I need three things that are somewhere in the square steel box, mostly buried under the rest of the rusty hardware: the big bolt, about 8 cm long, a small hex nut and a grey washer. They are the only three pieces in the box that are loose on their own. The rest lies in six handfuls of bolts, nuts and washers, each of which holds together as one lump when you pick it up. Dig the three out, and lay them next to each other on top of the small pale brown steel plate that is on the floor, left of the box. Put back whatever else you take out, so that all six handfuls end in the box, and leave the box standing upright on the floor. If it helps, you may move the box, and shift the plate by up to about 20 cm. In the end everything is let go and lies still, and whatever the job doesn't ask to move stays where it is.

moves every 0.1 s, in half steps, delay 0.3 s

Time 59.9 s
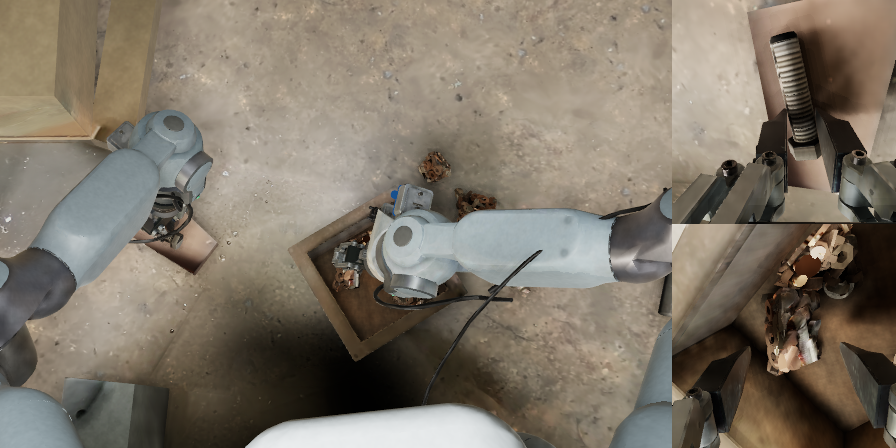C578 R505851310475597507594526477060e597724293 L431855325482597482561525575018e409731271

R494514501
R494514501
R494514501
R494514501
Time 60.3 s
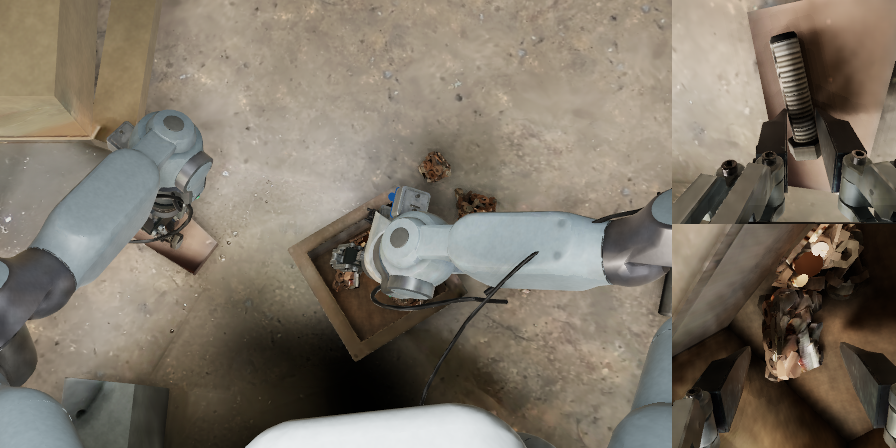C578 R504853310475597507594526477060e595726293 L431855325482597482561525575018e409731271

R494516499
R494516499
R494514499
R498508500500500500460
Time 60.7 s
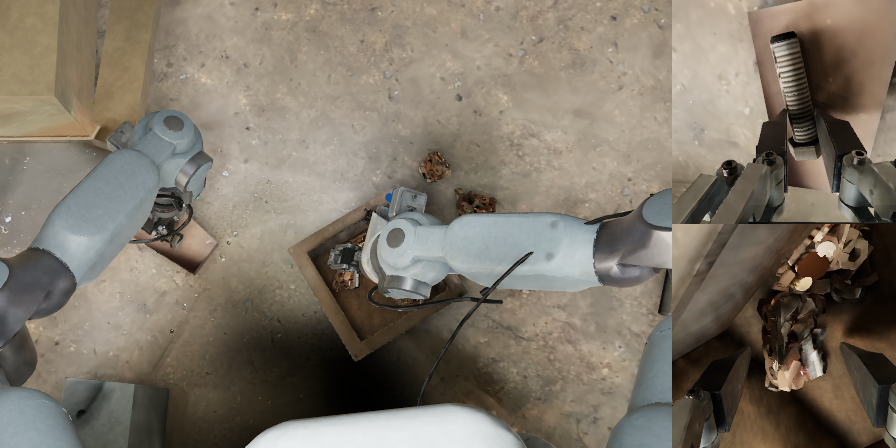C578 R504856311475597507594526477060e594727293 L431855325482597482561525575018e409731271

R500504500500500500460
R498502498500500500460
R498502498500500500460
R498502498500500500460
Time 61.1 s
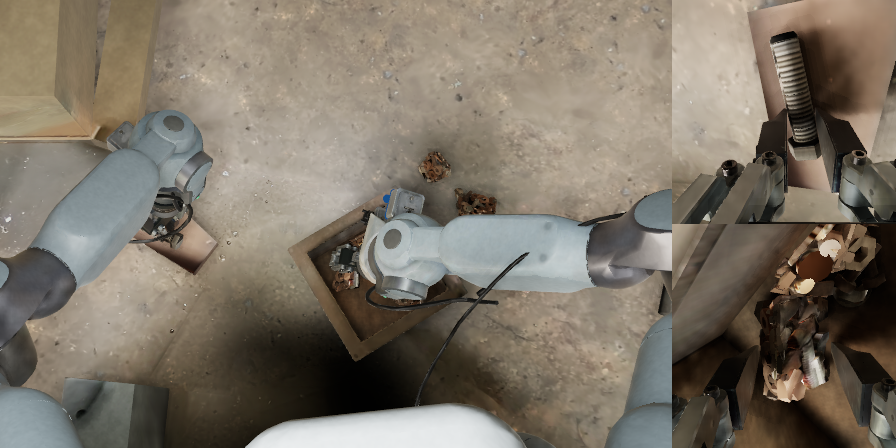C578 R503858311475597507594526477048e592728292 L431855325482597482561525575018e409731271

R498502498500500500460
hold
hold
hold
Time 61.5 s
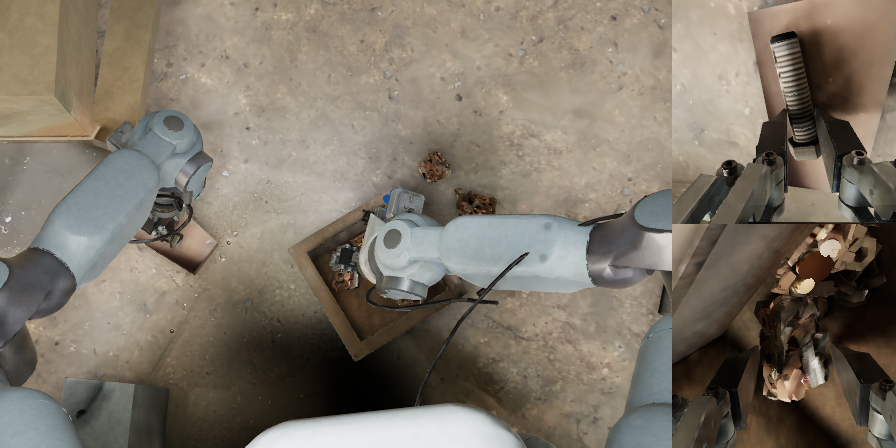C578 R503858311475597507594526477048e593728292 L431855325482597482561525575018e409731271

hold
R504486496
R511470493
R515470491500490500460
R509478491502480502460
R507486489502470502460
R509490485500464500460
R509492487500464500490
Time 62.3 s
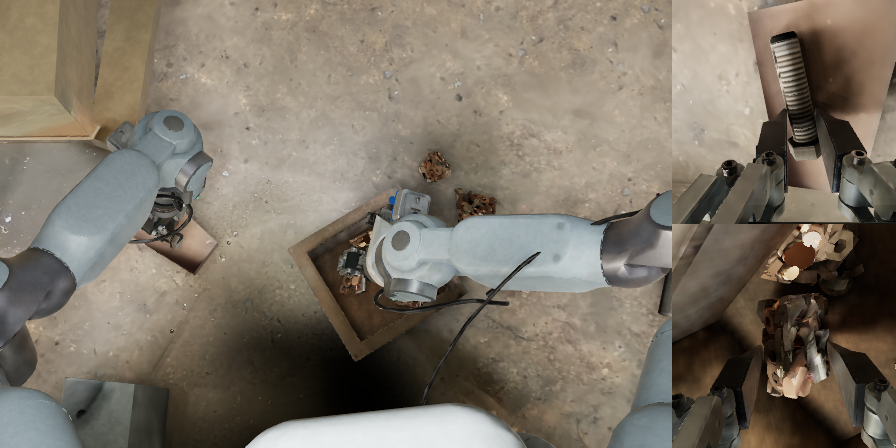C578 R506854308475597505595526484044e596725293 L431855325482597482561525575018e409731271

R509494487502464502490e506490505
R511496485502462500490e506492503
R512498483500464500490
R508498483500464502490
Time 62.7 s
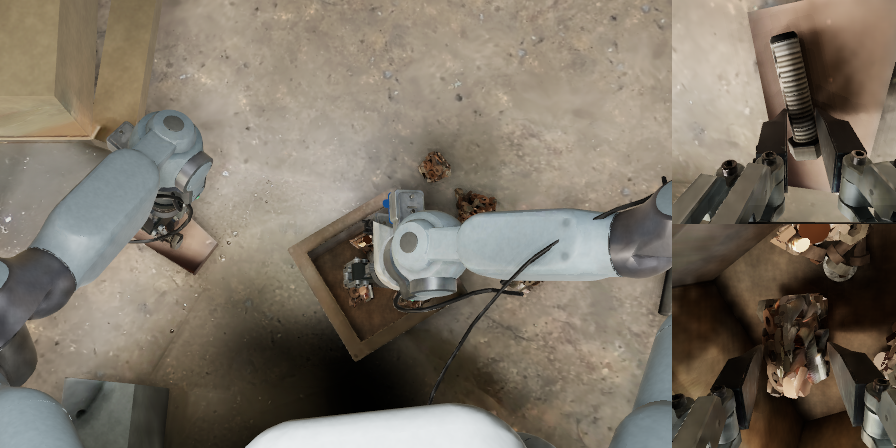C578 R508853305474597499596526507044e596721295 L431855325482597482561525575018e409731271

R509498485500464500490
R507502485500470500490
R501506488502476500490
R501504494502488500490
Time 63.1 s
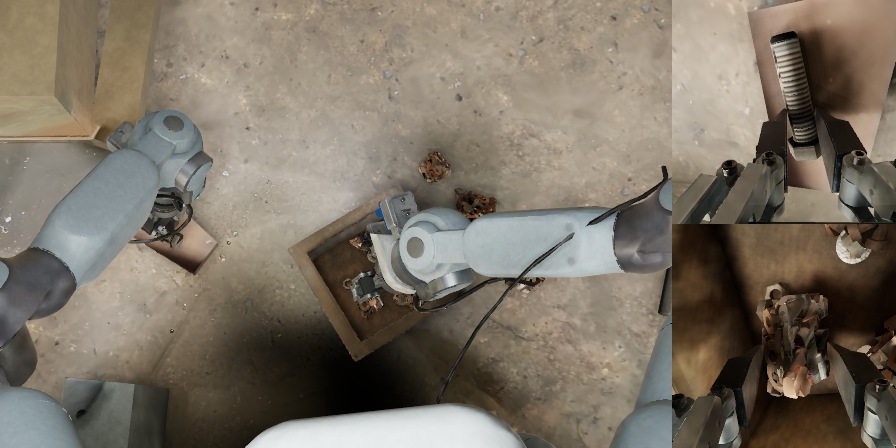C578 R511853299475596491590526536044e596719296 L431855325482597482561525575018e409731271

R496504496
R494508497
R495512494
R497510494e487498509
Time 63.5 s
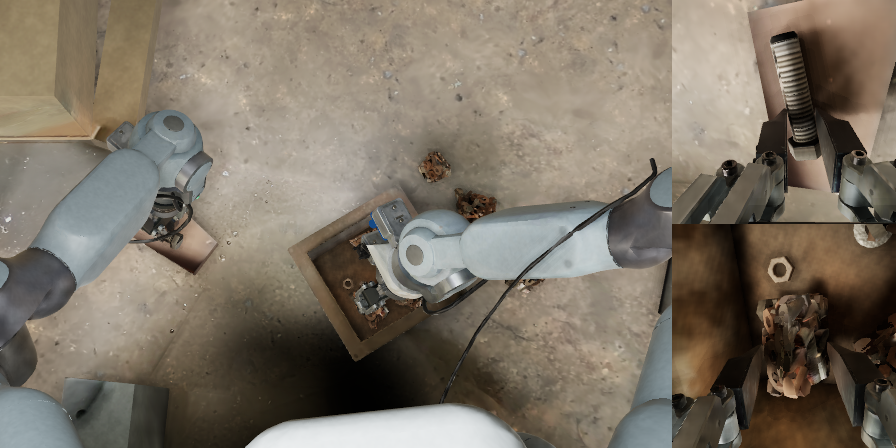C578 R511854297476597489585526545044e595719298 L431855325482597482561525575018e409731271

R496510498e485496511
R495508506
R497506506
R499504508
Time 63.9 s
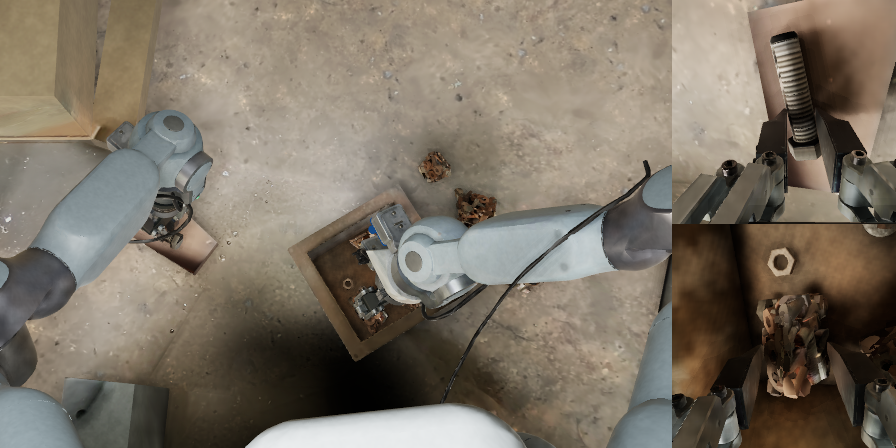C578 R511857295476596488585526545044e593719298 L431855325482597482561525575018e409731271

R499502506
R499502506
R499502506
R499502506
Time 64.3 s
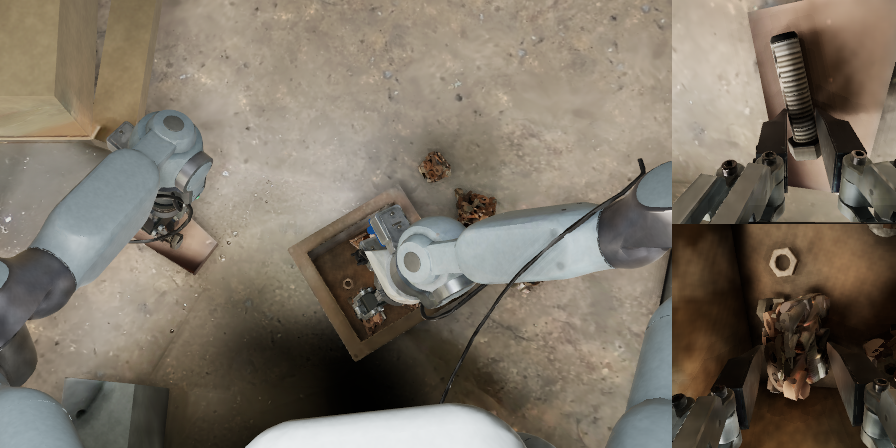C578 R511857295476596488585527545044e592719299 L431855325482597482561525575018e409731271

R499502506
R499502506
R499500506500500500514 L500500500500498500514
R499500506500500500512 L500500500500498500509
R499500506502500500510 L502498500500500500507
R498498502
R506470503 L510472505
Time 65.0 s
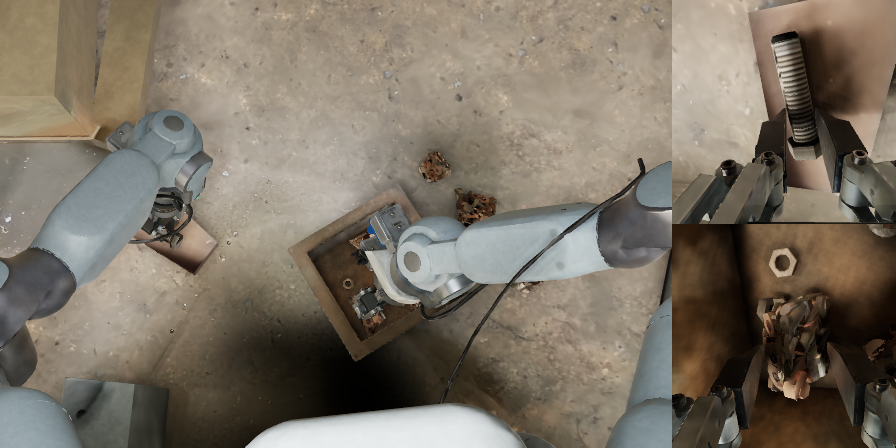C578 R511858296476596488585527545048e592719299 L431855325482597482561525575022e409731271

R513446507 L517448510
R519414516 L553432511500512496500
R521394514 L584430501497524492500
R525406516500498500500 L591444494497526490508
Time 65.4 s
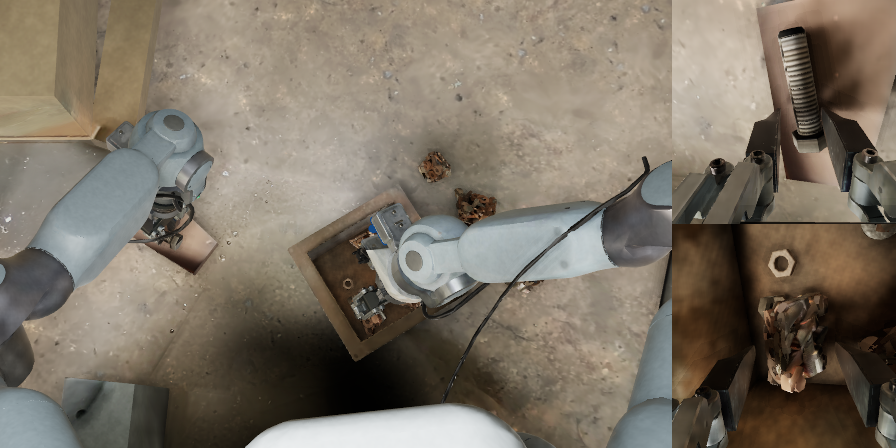C578 R512855296476597489585526545054e594717299 L431852325482597481560526575026e408731272

R531428513502496498500 L577456495499524492508
R537440513 L567464490497522494506
R525460508 L549474494498514496500
R539478511502496496507e512458505 L551478494498514496505
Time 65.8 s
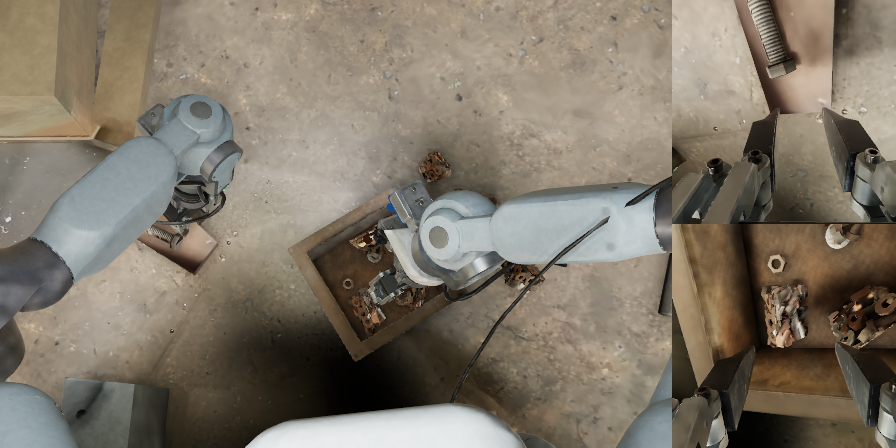C578 R519836300478597489585525546054e605704299 L446839324484597482572524565032e407728274

R559484511505492492507e514454503 L559476491497518494505
R574484523507492489505 L575470490497522492500
R549488510505494492500 L549478494498514496500
R545490512505494494506 L551488494498514496505e518488524
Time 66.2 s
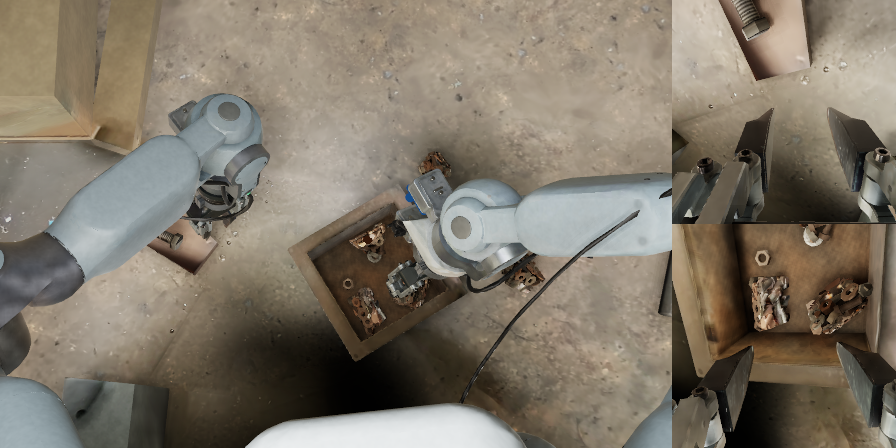C578 R527830302481598491584521549059e610697298 L458834322486597481580523555037e409727276

R559488513505492492506e514462497 L561494489496518496505e528488528
R573488520507492491500e514454497 L573492490497522494500
R549490514505494494500 L547496494498514496500
R549492512503496494505 L545498494498512498505
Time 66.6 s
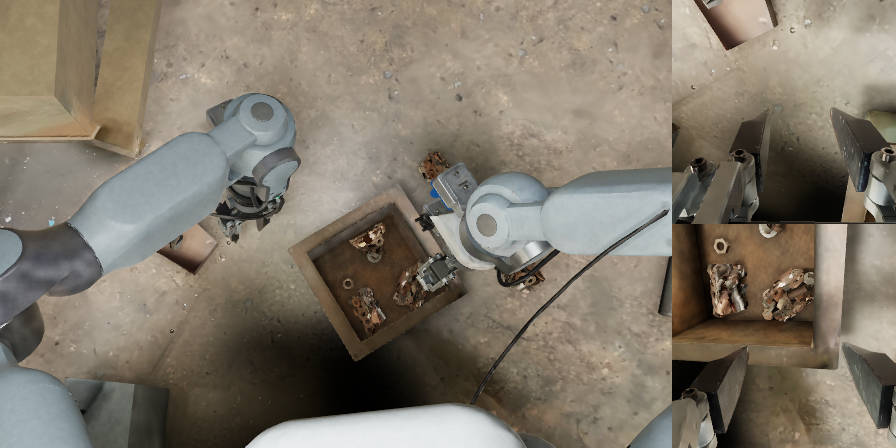C578 R537828305486599493583516554064e613691297 L468831320487597481586521547040e413726279

R561488515505492492505 L559500491498518496500
R573486520507492491500e510456495 L575498488497520494500
R547490510505496494500e495458508 L547500494498512496500
R541492512505496494505 L545502494498512496500
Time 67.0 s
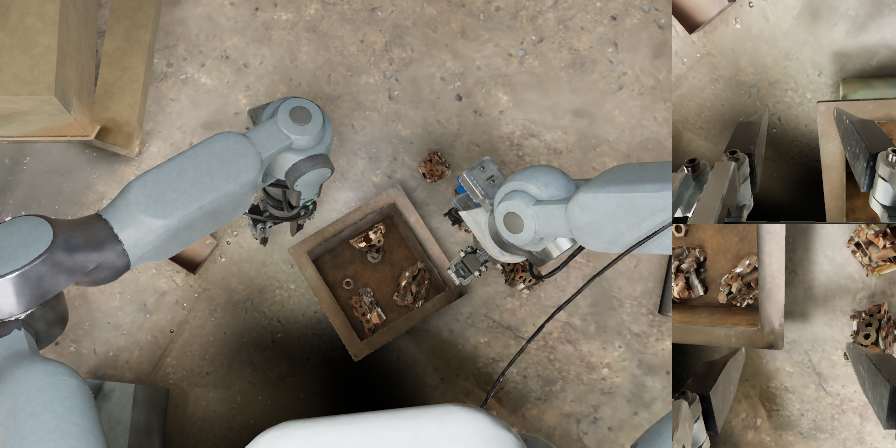C578 R549826308492600496581509558069e616684296 L480830318488597480591519536044e419727283

R547492510505494492500 L553502491496516496500e538494521
R549492512503494492500 L563500487496518496500e544494522
R539492509503496494500e494468505 L547500496500514498500
R521494508e483468515 L522500500500506500500
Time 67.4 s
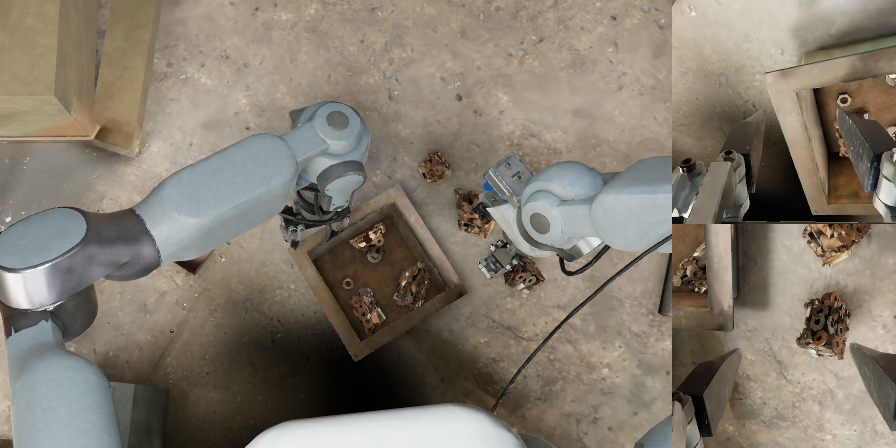C578 R561824311498600500578502562074e617677295 L494830315491597479596515524046e427728286

R508496503 L516508497498508498507
L516516495498510498507
Re481482516 L519516492498510498505
Re474478520 L515514491498508498500
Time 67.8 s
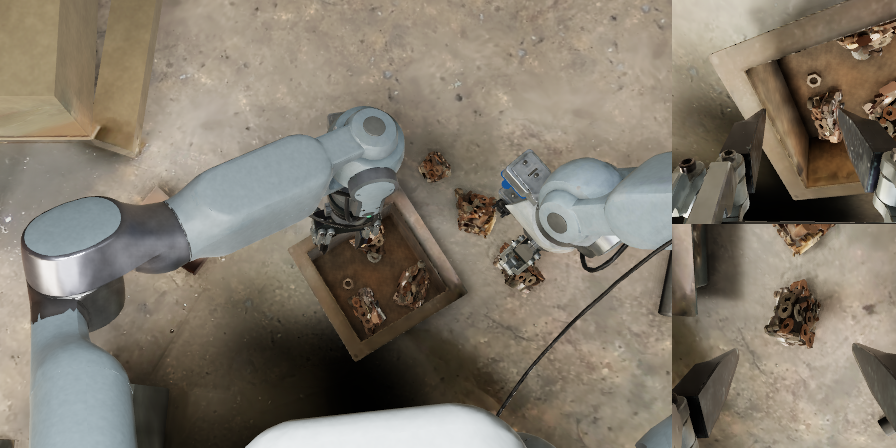C578 R567823313500600501577499564075e616673296 L500830315490597479598513517047e433728288

L510512495498506498500
L511512493498506498500e511494507
L511510493500506500500e511492509
Re474482518 L508508499500506500500
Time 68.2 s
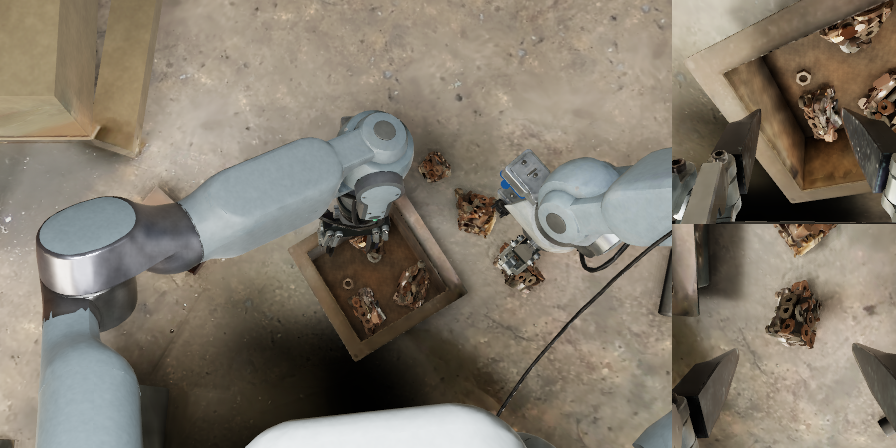C578 R566823313500600501577499564075e613671298 L504833314491597478599511511052e436728288

Re470478521 L510506501500506498500
R504498502 L502504502
L500502500
hold
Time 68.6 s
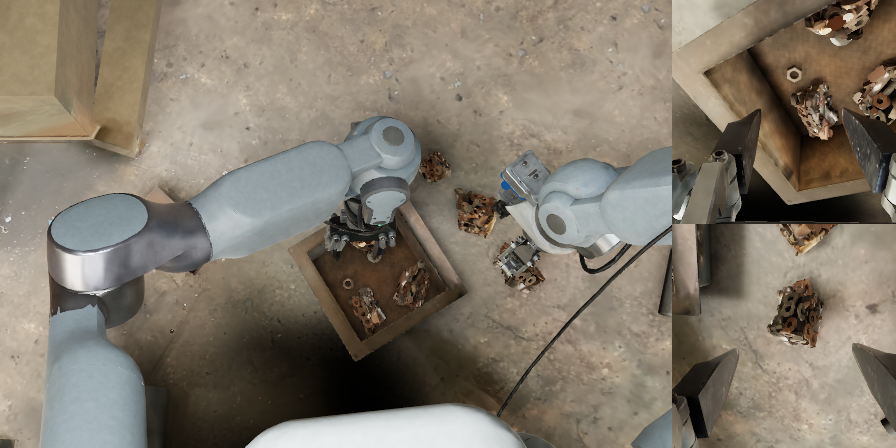C578 R566823312500600501577499564075e612670299 L506835312492597478599510507052e438728289

hold
hold
hold
hold
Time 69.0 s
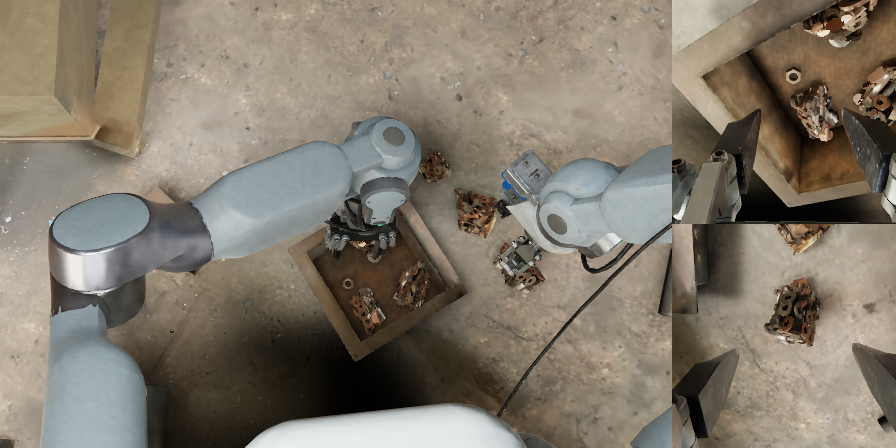C578 R567823312500600501577499564075e610668300 L506835312492597478599510506052e438728289

hold
hold
L499520494500496500486
L497542488500492502486
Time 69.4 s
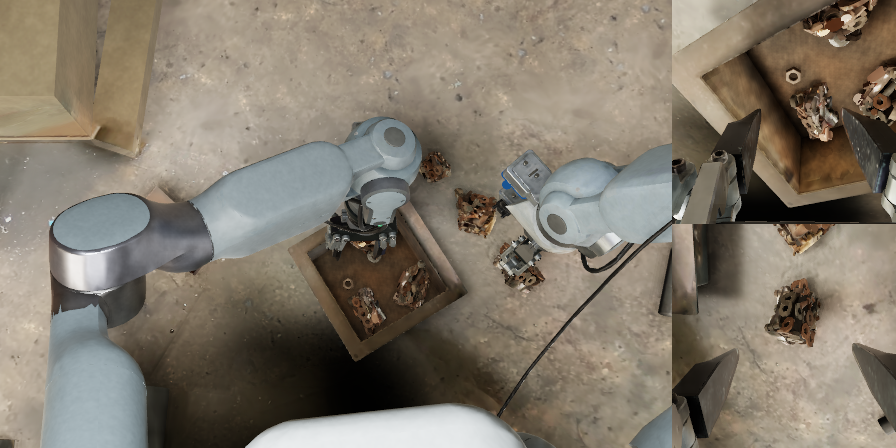C578 R567823312500600501577499564075e610668300 L506835312491597478599510506052e438728289

L492560479500494502484
L492566479500496502491
L490564481498496502495
L492562481
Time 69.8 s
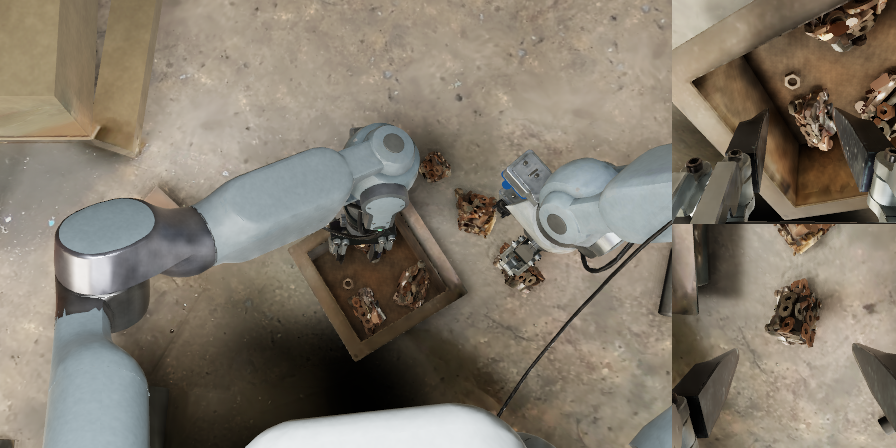C578 R567823312500600501577499564075e610668300 L506842311492597479599510509038e440731288

L491548487
L493536489
L497526494e507516487
L497522492e505516486
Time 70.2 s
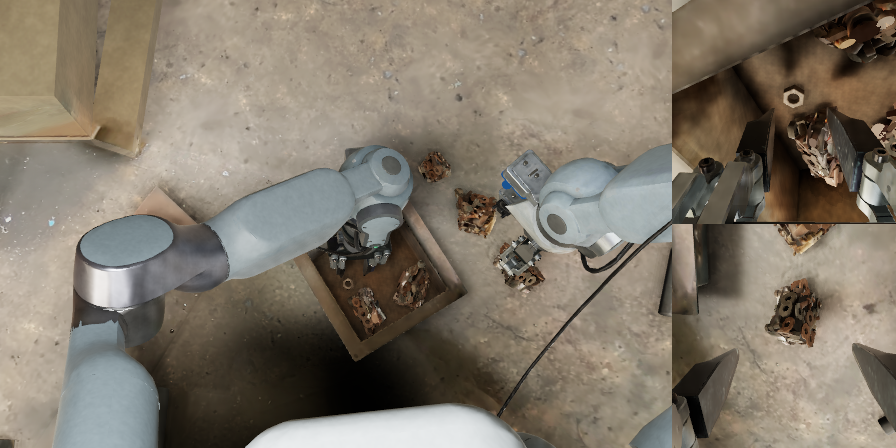C578 R567823312500600501577499564075e610668300 L505853308492597478599511510034e443735285

L499520490
L501520494
L498512496
L498506496
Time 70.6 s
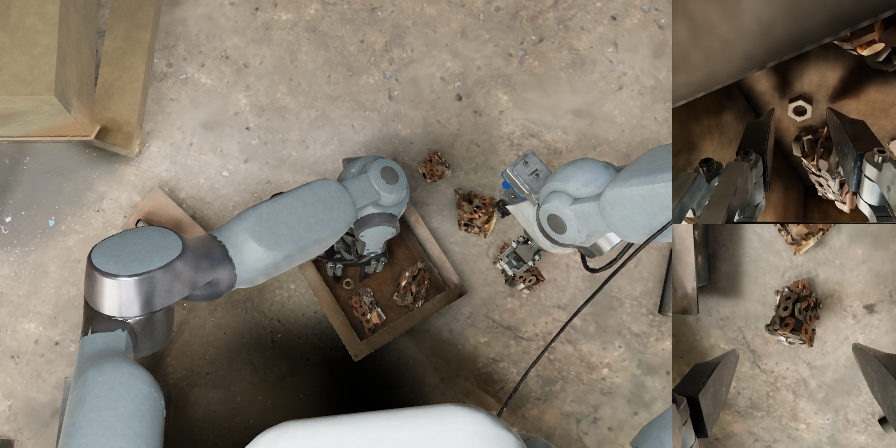C578 R567823312500600501577499564075e610668300 L504858307491597478599511510034e445737283

L500502498500500500467
L500500498500500500467
L500500498500500500477
L500500496500500500485
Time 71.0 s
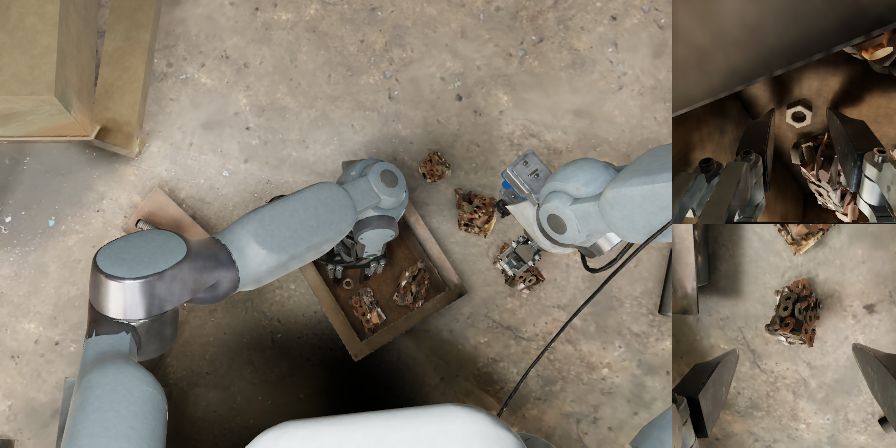C578 R567823312500600501577499564075e610668300 L504860307492597478599511511028e446738282

L500500498500500500485
L498500498500500500485
L500482504
L501464508
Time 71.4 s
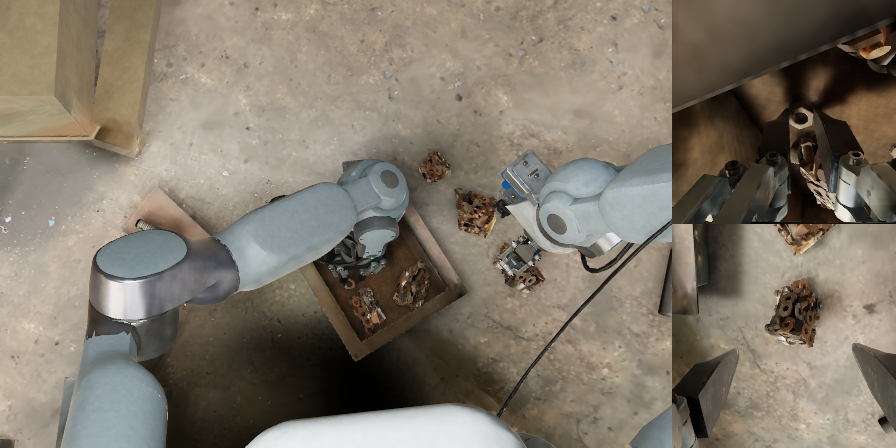C578 R567823312500600501577499564075e610668300 L504860307492597478599511511016e445738282

L510444519
L512434521
L514418523
L514406527
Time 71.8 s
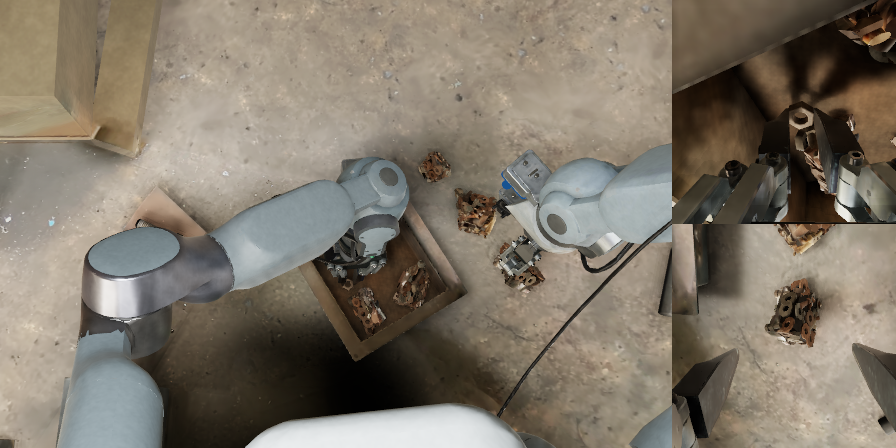C578 R567823312500600501577499564075e610668300 L504856307491597477599512510016e443737283

L516408529
L514416525
L509452515
L505482510
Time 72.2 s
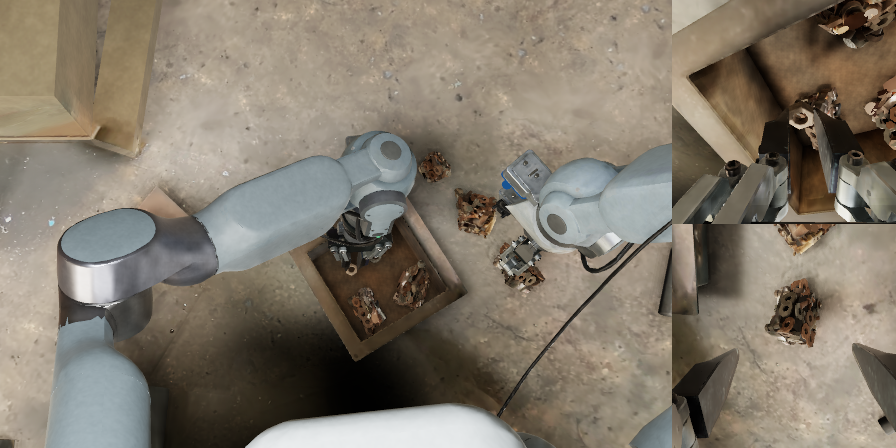C578 R567823312500600501577499564075e610668300 L505838311491597477599512511016e439731287

hold
hold
L477498508500506500490
L453498514500512500490
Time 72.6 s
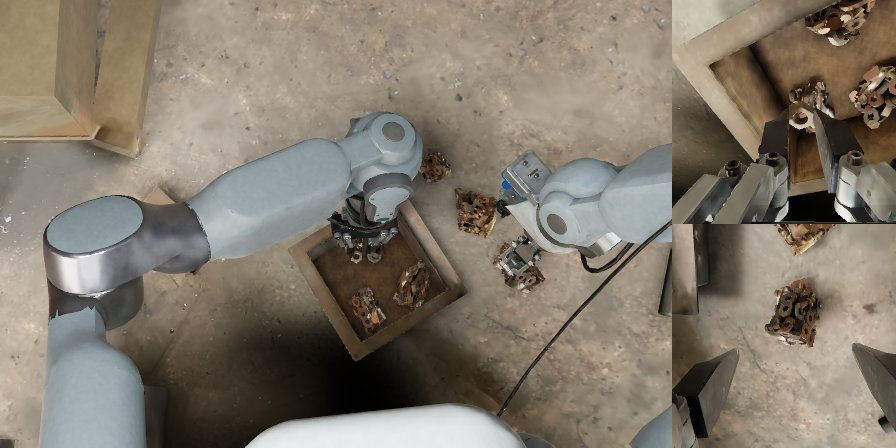C578 R567823312500600501577499564075e610668300 L506832313492597478599511510016e436728289

R482504502502500498500 L434500520500514500490
R462506503504498496500 L432498520500516500490
R452506498504498496500e462512527 L436498519502516500490e461466511
R444508497506498497500 L438500519502516500490e463460513
R434510500508498495500 L432500520502518500490
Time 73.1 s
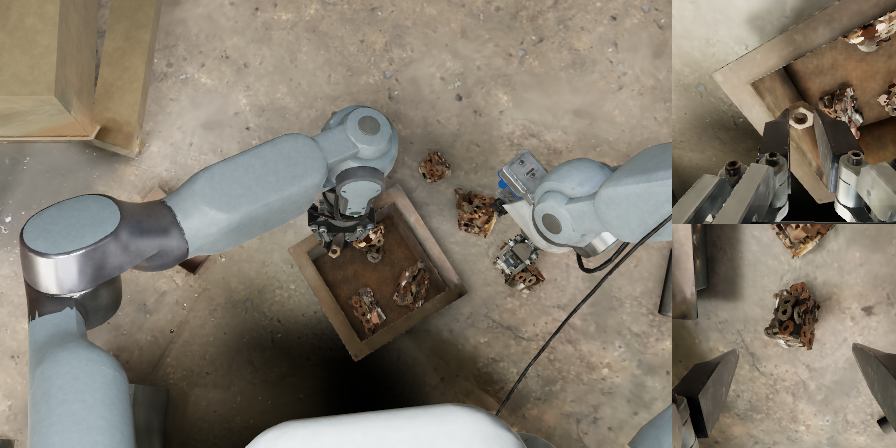C578 R565823313502600502577497564075e608669302 L496832315490597478599511502016e431726289

R424512497509498493500 L428500520500518500490
R452508496504498496500 L459500510500510502490
R452508496504498496500e473528514 L463502513500510500490e487466513
R446510501509500493500 L448506516500514500490e491430533
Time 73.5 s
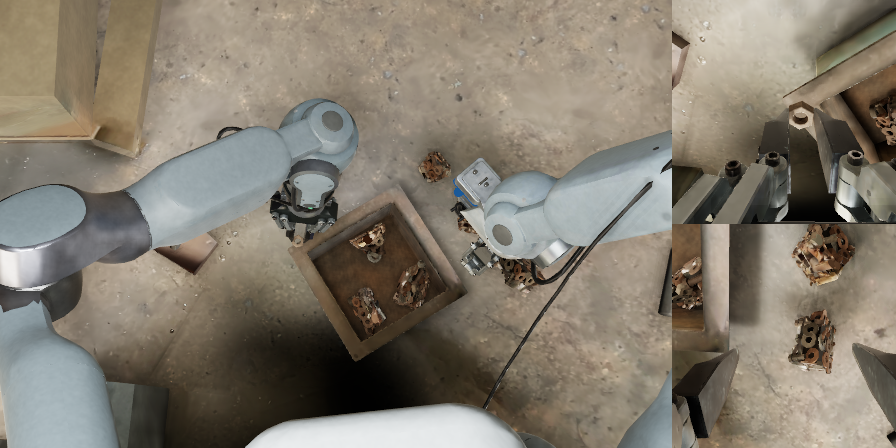C578 R551825314507599509576489564075e597673308 L481832319487597480599510488016e423719290

R420510499508498495500 L422506523502516504490
R450508500504498496500 L442504517502512504490
R449508504506498497500 L440506519502512504490
R443510505509500493500 L440512517500514502490
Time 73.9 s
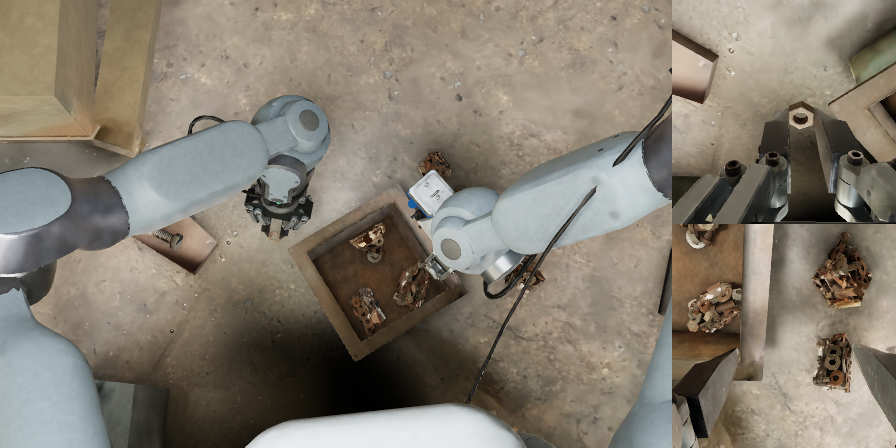C578 R542826314510599513575483564075e589679312 L474833320488597481598509481016e421711293

R420512501508498495500e445554509 L419512527501516506490
R450508502506498497500e478546500 L442506523504512504490
R452510498504500496500 L444508519502512502490
R440510503508500495500 L444514517500514500490
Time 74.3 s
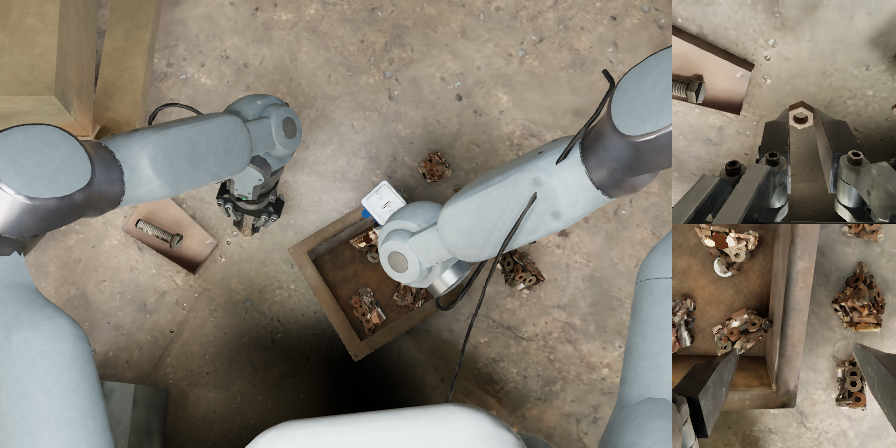C578 R530827315514597519574477563075e577684315 L464836323486597482595509472016e425696300

R421512503510498495500e446564495 L426516522502516504490
R452510502506500497500e481558490 L450508516502510502490
R466524503504502496500 L451510514500508502490
R469534515509500491500 L440516521500514500490e504500502
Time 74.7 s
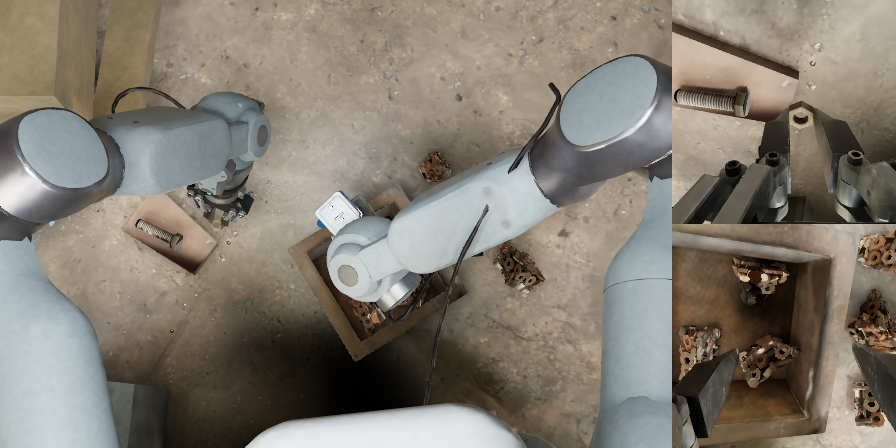C578 R516829316518595526572469562075e567694315 L450839327483597485591510460016e428690302

R463540511511498491500e462572479 L428518524502516502490
R481524506506500495500e498560480 L442528519502512502490
R498512496 L459538508500508502490
R502502504 L471534506500506500490
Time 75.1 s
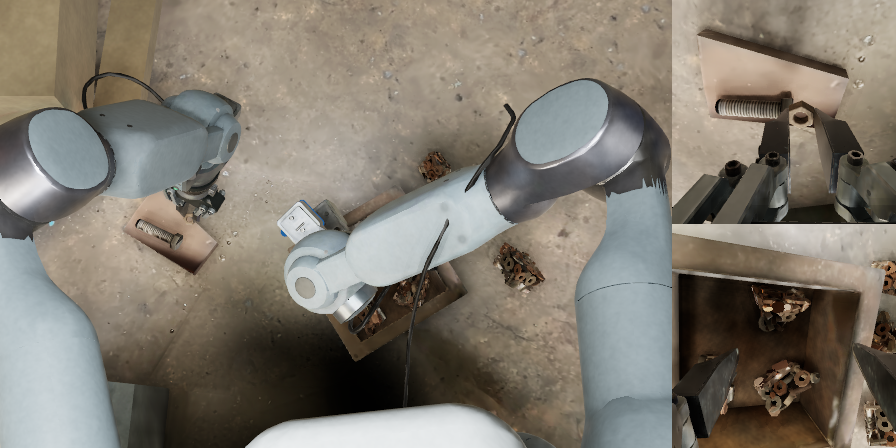C578 R510833318522593531570463561075e561703314 L441841329482597486588510453016e428690302

R502502502 L485528507e522520502
Re519518492 L494526505e528520504
Re521520490 L498524502
R502502496 L496522500
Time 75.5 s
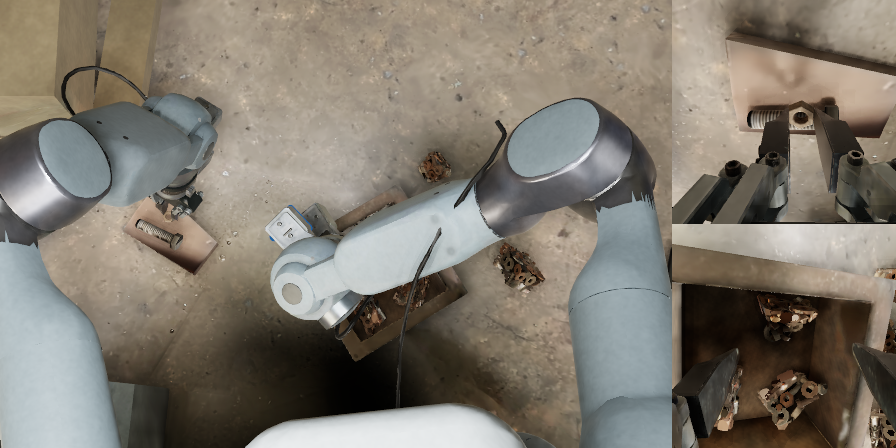C578 R508835318523592532570462560075e560710311 L434847331481597488585510448016e428695301

L500516502
L500514504
L500514504
L498516500
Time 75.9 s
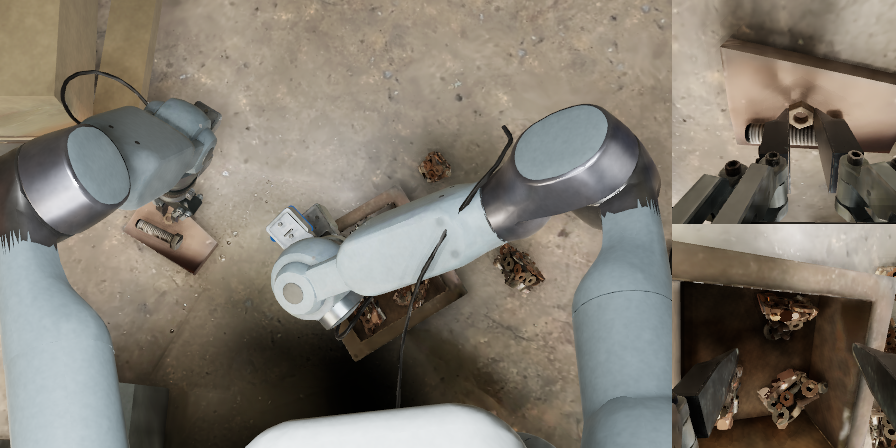C578 R508835317523592532570462560075e562712310 L433852331481597488585510448016e432698302

Re512512495 L500514500
Re512510495 L502508502e514508501
R500502496 L500504502e512502503
L498500504
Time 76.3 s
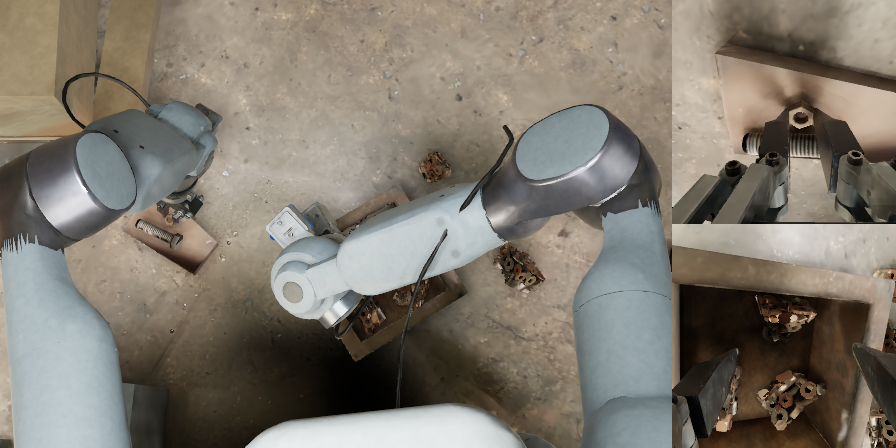C578 R508835318523592532570461560075e562712310 L433855331481597488585510448016e433701301

L498498504
L502498504
L502498504
hold
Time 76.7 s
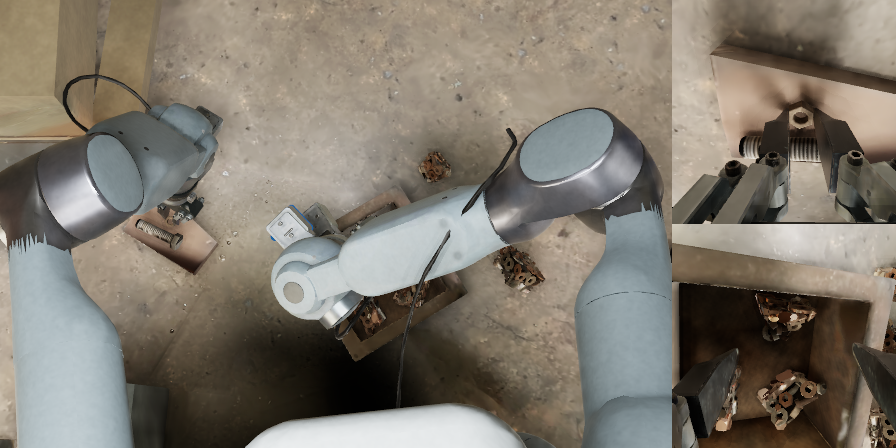C578 R508835318523592532570461560075e563713310 L433856331480597488585510448016e434702301

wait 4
R502506502
R504512504500498502500
R504514504
R508516505500498502500
R506516505
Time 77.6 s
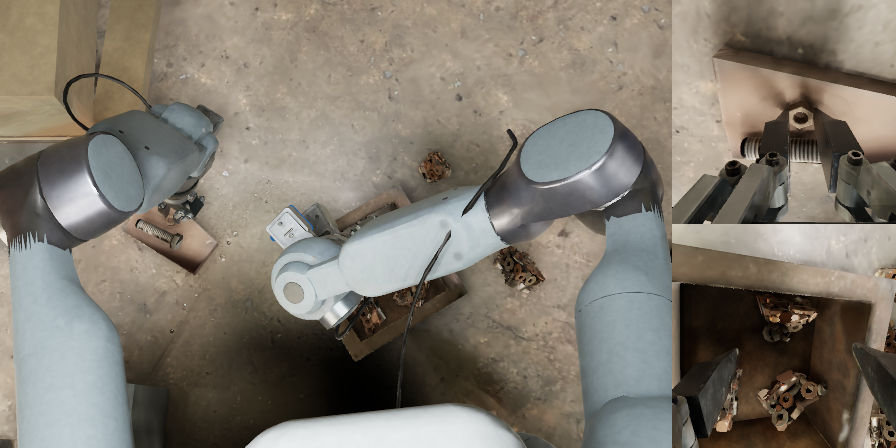C578 R508836318522592532570462560075e564714309 L433855331480597488585511448016e434702301

R510514505
R506514505502498500500e513518491
R506516505e515520489
R506518499500500502500
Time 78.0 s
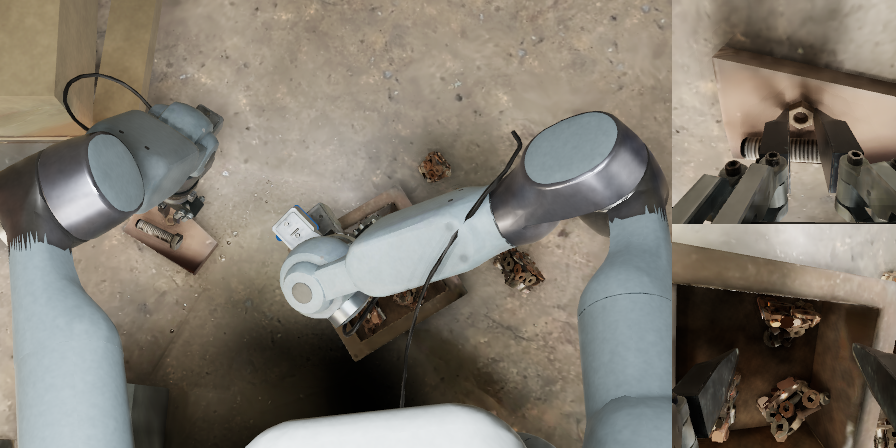C578 R509838319521592532570463561075e565715309 L433855331480597488585511448016e434702301

R503514506
R505514506502498502500
R506514505
R508516503
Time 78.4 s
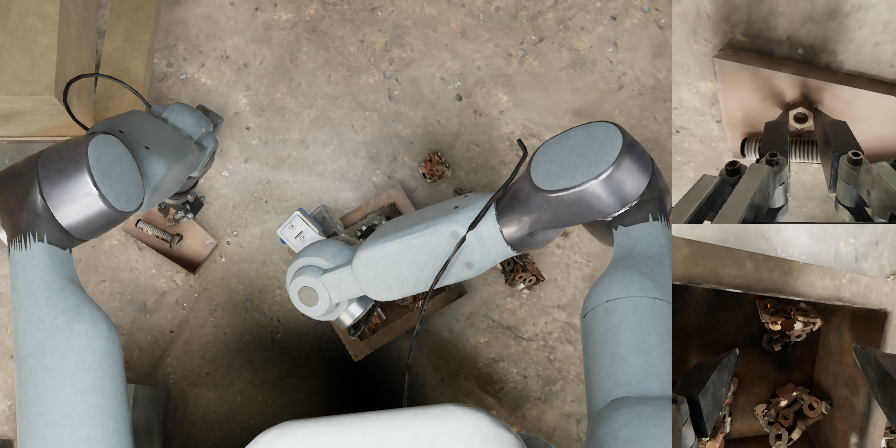C578 R509841320519592533569463562075e567717307 L433855331480597488585511448016e434702301

R505514506500500502500e513514491
R505514506e515516489
R506516503500500502500
R502514502
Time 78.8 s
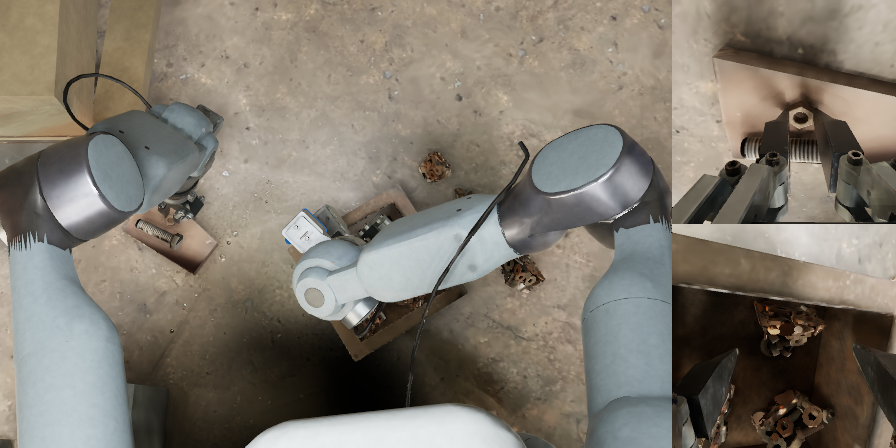C578 R510844321518592534568463563075e567718307 L433855331480597488585511448016e434702301

R506514505502498500500
R505516506
R506516505
R502510502
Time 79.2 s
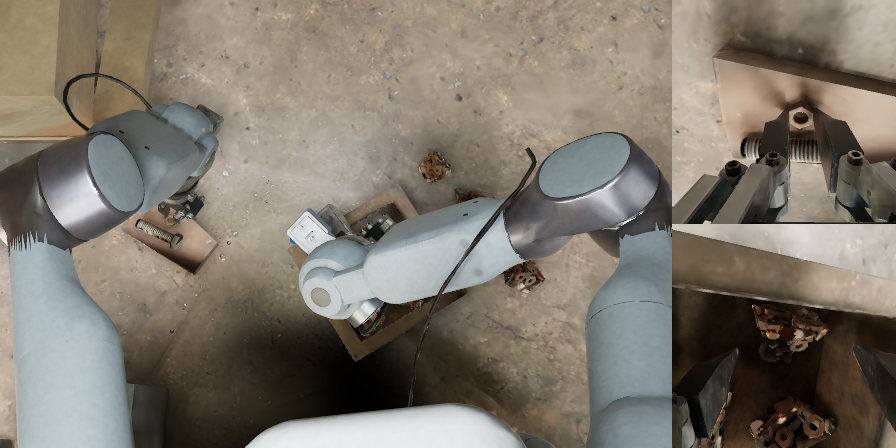C578 R511847322516592535568464564075e569721305 L433855331480597488585511448016e434702301

R500510502e507510493
R498512504e507512491
R502516504
R503514508
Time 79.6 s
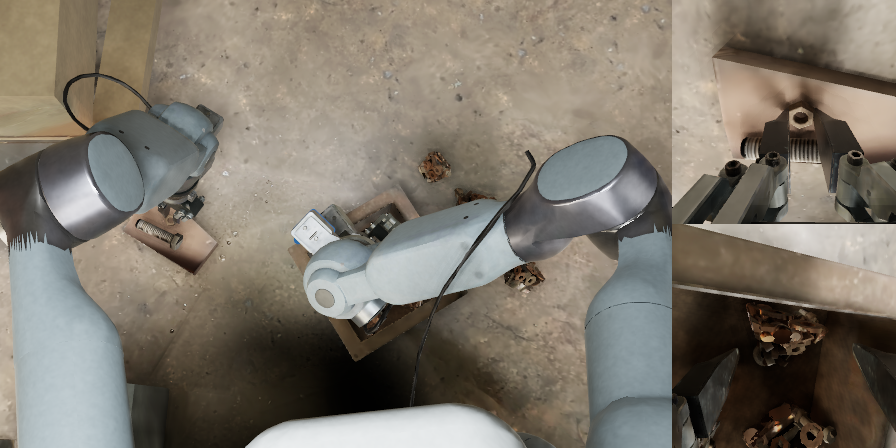C578 R512849322516592536568463564075e569722304 L433855331480597488585511448016e434702301

R503514506
R502514504
R502510502
R500510504
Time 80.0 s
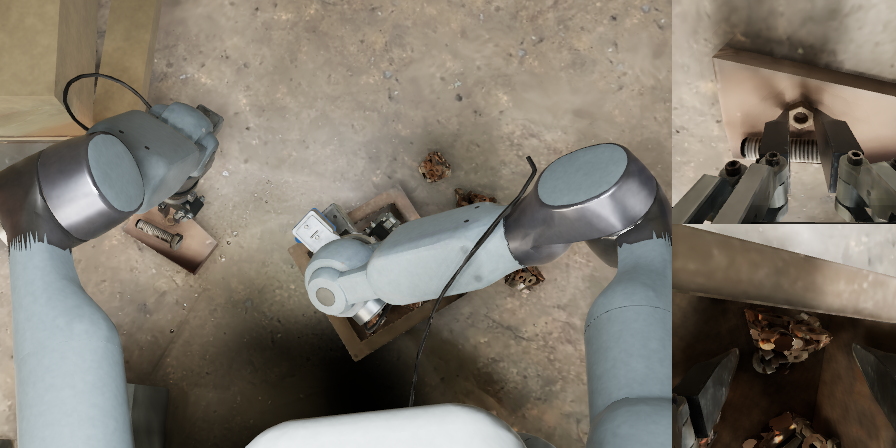C578 R512852323516592536568463563075e570724303 L433855331480597488585511448016e434702301

R500512504
R502516504
R502516504
R501514506
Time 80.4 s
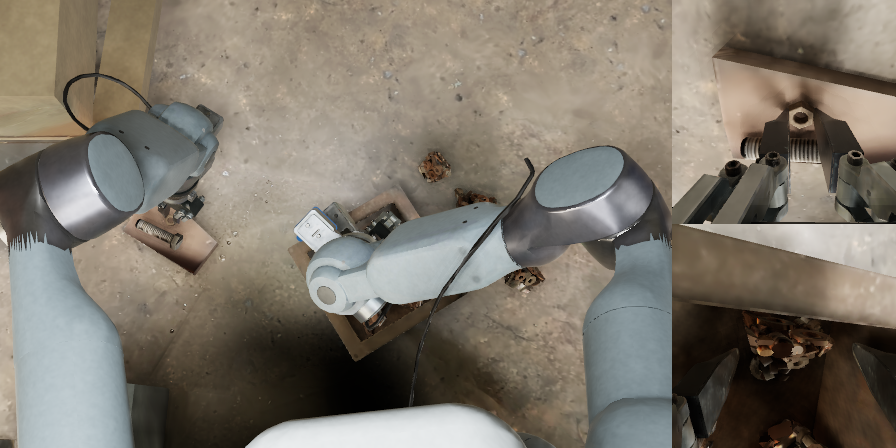C578 R513854324516592535568463563075e569725303 L433855331480597488585511448016e434702301

R501514506e505510492
R500510504e505510492
R500506498500500502460
R500502502500500502460
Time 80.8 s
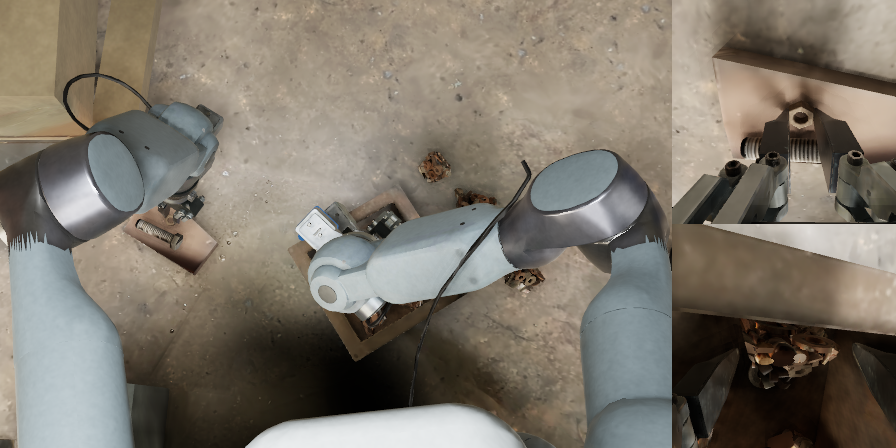C578 R513856325516592536568463564075e568726302 L433855331480597488585511448016e434702301

R502500500500500500460
R500500502500500500460
R500500502500500500460
R500500502500500500460
